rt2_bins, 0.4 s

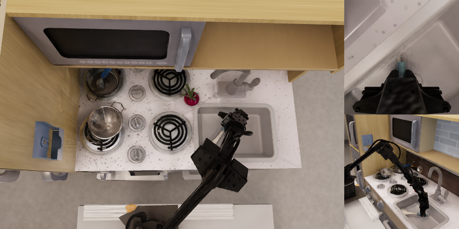R 321 -254 21, 13 -11 -98, -64 -77 0, 13. Camera 149 2 917, 22 -7 -97, -1 -100 7

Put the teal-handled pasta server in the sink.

0 128 128 127 129 128 129 127
